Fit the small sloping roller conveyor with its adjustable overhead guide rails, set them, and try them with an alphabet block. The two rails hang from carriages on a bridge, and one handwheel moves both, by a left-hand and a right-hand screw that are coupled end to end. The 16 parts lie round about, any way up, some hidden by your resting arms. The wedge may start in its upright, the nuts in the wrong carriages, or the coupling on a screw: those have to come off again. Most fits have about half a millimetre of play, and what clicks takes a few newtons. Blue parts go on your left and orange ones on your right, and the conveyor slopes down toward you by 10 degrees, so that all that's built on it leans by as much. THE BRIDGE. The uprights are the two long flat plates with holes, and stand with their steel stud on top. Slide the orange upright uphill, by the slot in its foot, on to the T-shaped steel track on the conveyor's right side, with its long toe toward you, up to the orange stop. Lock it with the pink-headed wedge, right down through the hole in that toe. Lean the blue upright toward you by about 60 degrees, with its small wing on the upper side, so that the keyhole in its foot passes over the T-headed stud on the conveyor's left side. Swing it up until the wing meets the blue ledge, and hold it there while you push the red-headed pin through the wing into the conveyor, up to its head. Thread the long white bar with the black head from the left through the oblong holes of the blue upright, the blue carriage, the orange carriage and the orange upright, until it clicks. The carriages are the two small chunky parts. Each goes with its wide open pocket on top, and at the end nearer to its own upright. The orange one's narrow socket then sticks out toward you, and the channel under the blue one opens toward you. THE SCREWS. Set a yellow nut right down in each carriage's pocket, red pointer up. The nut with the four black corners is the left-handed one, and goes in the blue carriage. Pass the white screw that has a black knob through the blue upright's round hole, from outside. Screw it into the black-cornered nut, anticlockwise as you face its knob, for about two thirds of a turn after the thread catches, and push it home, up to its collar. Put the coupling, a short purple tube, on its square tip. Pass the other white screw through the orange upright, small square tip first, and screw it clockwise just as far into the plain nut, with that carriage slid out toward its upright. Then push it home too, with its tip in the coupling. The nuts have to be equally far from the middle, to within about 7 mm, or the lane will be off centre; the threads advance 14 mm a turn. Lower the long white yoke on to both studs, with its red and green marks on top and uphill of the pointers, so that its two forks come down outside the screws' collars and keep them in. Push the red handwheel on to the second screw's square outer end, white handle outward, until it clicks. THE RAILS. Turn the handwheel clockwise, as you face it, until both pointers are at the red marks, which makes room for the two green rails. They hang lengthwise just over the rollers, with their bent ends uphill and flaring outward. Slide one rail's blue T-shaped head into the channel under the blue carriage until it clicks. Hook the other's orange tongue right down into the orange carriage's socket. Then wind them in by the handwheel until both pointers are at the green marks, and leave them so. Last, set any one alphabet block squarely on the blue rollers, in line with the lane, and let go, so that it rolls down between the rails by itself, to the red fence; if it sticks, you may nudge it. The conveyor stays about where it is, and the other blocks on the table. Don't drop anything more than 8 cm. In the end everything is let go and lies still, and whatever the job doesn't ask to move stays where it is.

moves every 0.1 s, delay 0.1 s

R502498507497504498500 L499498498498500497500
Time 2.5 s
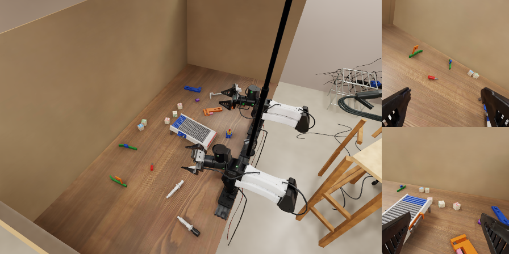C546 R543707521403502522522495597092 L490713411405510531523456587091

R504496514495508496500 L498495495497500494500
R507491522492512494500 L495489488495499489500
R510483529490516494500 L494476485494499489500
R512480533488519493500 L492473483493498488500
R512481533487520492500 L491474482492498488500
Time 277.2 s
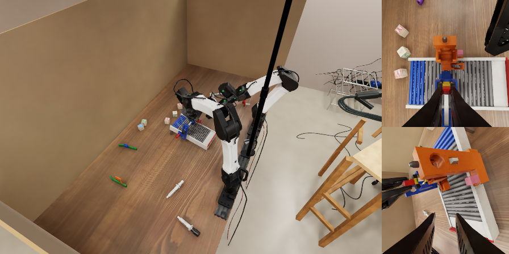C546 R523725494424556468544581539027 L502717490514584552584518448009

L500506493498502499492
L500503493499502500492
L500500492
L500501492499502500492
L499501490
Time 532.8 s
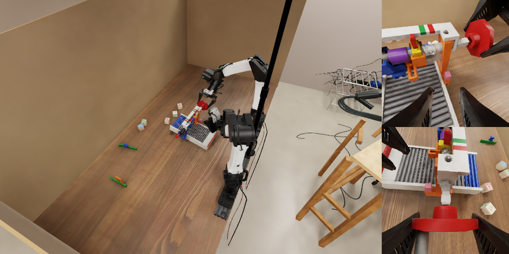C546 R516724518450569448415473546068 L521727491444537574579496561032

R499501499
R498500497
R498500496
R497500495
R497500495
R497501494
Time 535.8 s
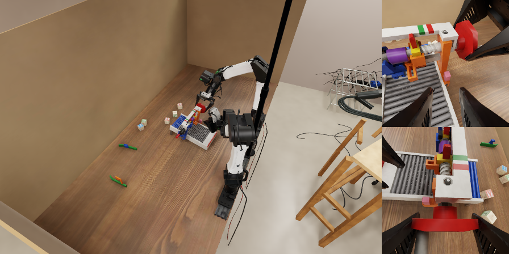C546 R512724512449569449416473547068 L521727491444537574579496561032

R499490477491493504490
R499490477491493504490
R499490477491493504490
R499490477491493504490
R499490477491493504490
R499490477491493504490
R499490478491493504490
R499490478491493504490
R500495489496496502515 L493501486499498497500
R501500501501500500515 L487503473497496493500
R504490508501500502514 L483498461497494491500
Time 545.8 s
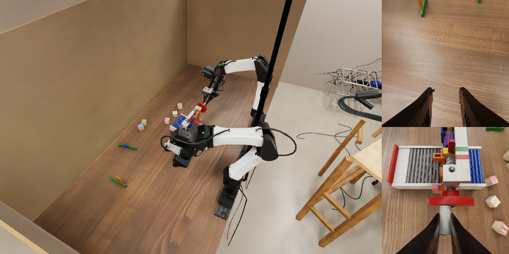C546 R517719518457578454415483550014 L481710401452586519533498594032

R478493511499499504490
R479497510499499504490
R478501511499499504490
R481508509498499503490
R485513507498500502490
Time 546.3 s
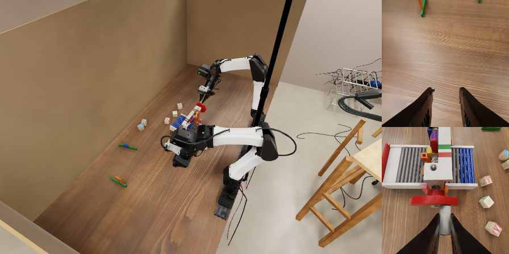C546 R512720520457577454415482549013 L481710401452586519533498594032

R492518503
R497522501497500500490
R502522498497500499490
R505521496496500499490
R510519493496500499490
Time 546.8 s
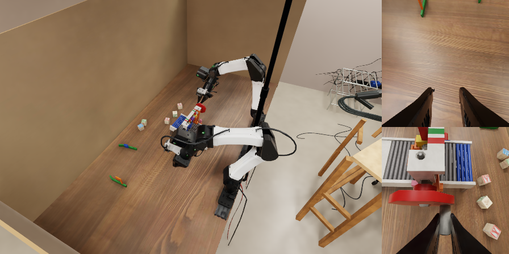C546 R510726521454576454415479549013 L481710401452586519533498594032

R513516491497500499490
R517511488497500498490
R518505488
R520501487497500498490
R522497485496499498490
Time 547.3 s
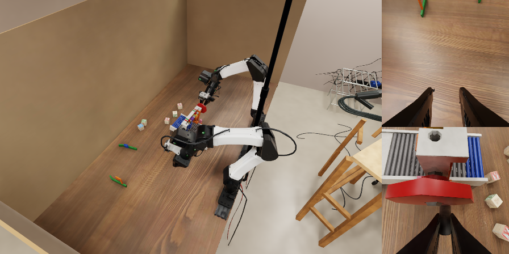C546 R515731519455577456416480550013 L481710401452586519533498594032

R521490484496498499490
R520484483496498500490
R509476489498498504490
R503473493498498505490
R499474496498499504490
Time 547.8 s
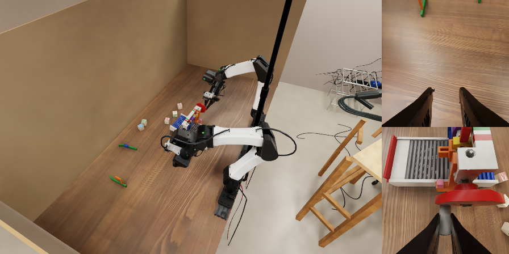C546 R521725515456577454415481550013 L481710401452586519533498594032

R495474499499499504490
R491479502498499502490
R490484504498499500490
R487487506497499500490
R484486508497499501490
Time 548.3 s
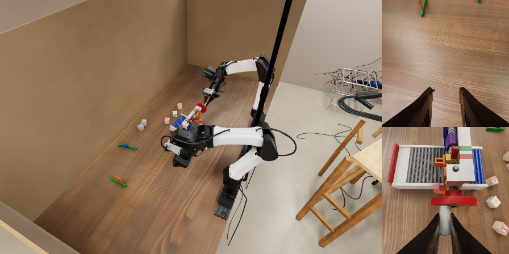C546 R520719516456577454415481550013 L481710401452586519533498594032

R482488509498499502490
R480490511498499503490
R478494511499499504490
R477497511499499504490
R479502511499499504490
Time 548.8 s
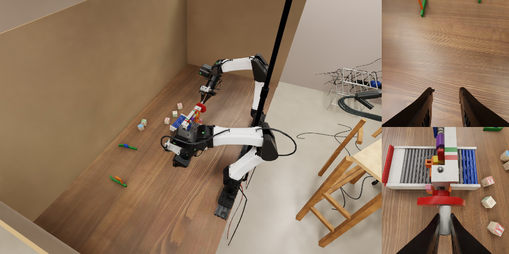C546 R514719519457578454415483549013 L481710401452586519533498594032

R480506510499499504490
R487514506498500502490
R494521503496500500490
R499523500496500499490
R502524498496500499490
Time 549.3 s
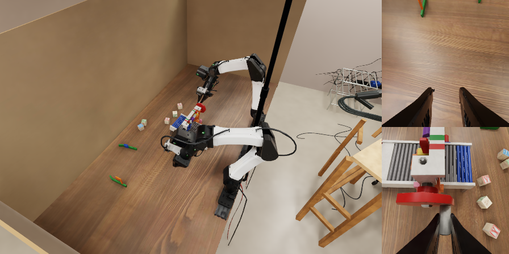C546 R510724521455577454415479549013 L481710401452586519533498594032

R507520496497500499490
R511517493497500499490
R514513491497500499490
R517509489
R518504488
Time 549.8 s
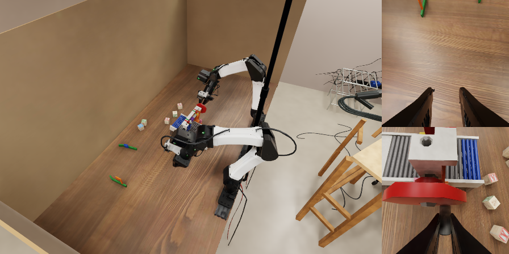C546 R513729520454576455416478549013 L481710401452586519533498594032

R521502486497500498490
R522496485496499498490
R522490483495498498490
R520490484495497499490
R516482484494497501490
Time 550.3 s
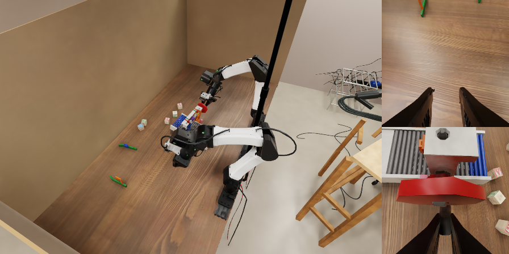C546 R518731519456579458416481551013 L481710401452586519533498594032

R511474484495496504490
R507477486495496505490
R505480486494496505490
R502484485492495505490
R502485485492495505490
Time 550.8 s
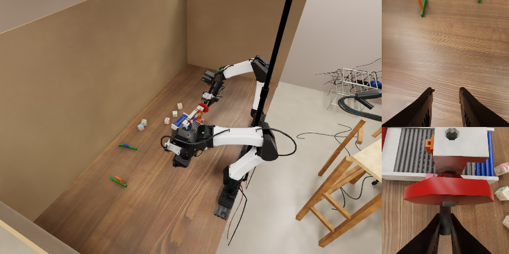C546 R520730519458581459416483552014 L481710401452586519533498594032

R502485485492495505490
R502485485492495505490
R502485485492495506490
R502485485492495506490
R502485485492495505490
R502485485492495505490
R502485485492495506490
R501485485492495506490
R505489490497498504490
R507493494501499503490
R508494495502500502490
R511492493
R513491492
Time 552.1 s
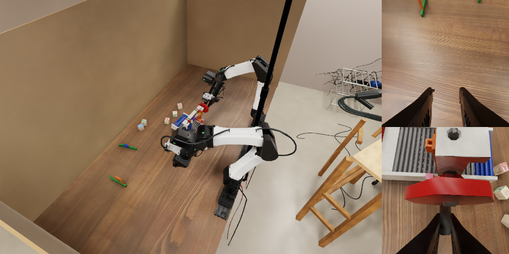C546 R521730519457581462418481553014 L481710401452586519533498594032

R514490490499498500490
R514489489498497500490
R511488489498496501490
R508491489498496502490
R505494490497495502490
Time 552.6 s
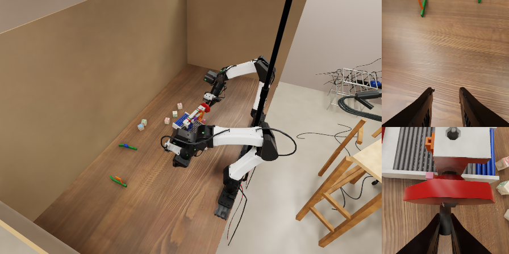C546 R523730519458583463418483555014 L481710401452586519533498594032

R505494490497495502490
R505494490497495502490
R505494490497495502490
R505494490497495502490
R505494490497495502490
R505494490497495502490
R504494490497495502490
R504494490497495502490
R505494490497495502490
R506493492499497503490
R507492495502500503490
R507495495501500501490
R507498495
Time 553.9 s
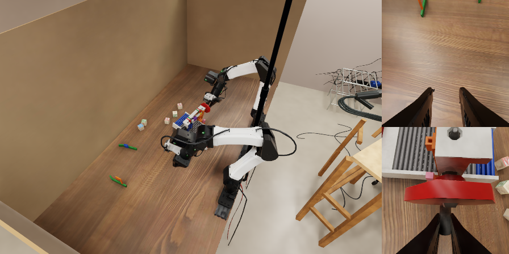C546 R524730519457583465419481556013 L481710401452586519533498594032

R506498495
R506498495
R506498495
R506498495
R506498495
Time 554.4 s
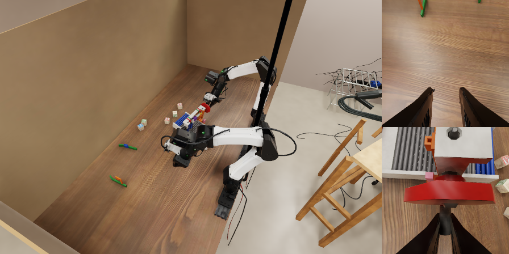C546 R524730518456583466420481557013 L481710401452586519533498594032

R506498495
R506498495500497500490
R505498495
R505498495
R505495496501498501490
R505493496502500503490
R508491494501500503490
R510490492
R510489491
R509488490499497501490
R505491491498496501490
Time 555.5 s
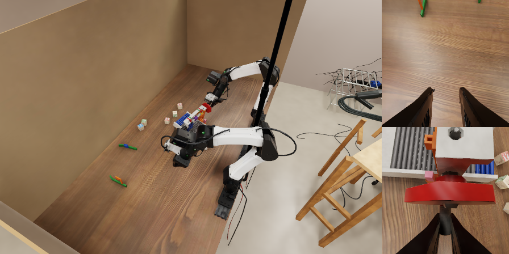C546 R527730518456585469422481559014 L481710401452586519533498594032

R501494492498495502490
R499493492498495503490
R499493492498495503490
R499493492498495503490
R499493492498495503490
R499493492498495503490
R499493492498495503490
R499493492498495503490
R499493492498495503490
R499497497499497502490 L508502512502503502500
R498502502501500501490 L515505523505505505500
R498502502 L521507533507508507500
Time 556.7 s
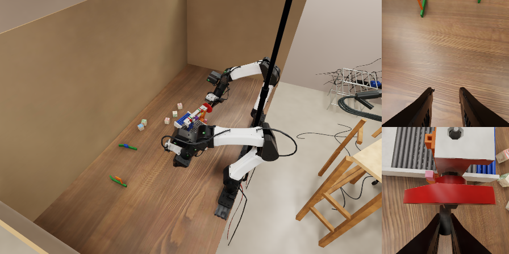C546 R527730518456585470422481559013 L483711404449583522537498593032

R500503501 L523507539509509507500
R500503501 L521507537510509506500
R501503501 L521509537509508506500
R501503501 L522510539508509507500
R501503501 L519510532506507506500
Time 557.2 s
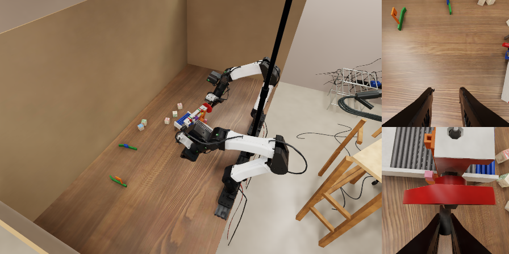C546 R527730518456585470422481559014 L491712420444573539551494586032

R501503501 L518509529506506506500
R501503501 L518509530506506507500
R501503501 L518510530506506507500
R501503501 L518510530506506507500
R501503500 L518510531506507508500
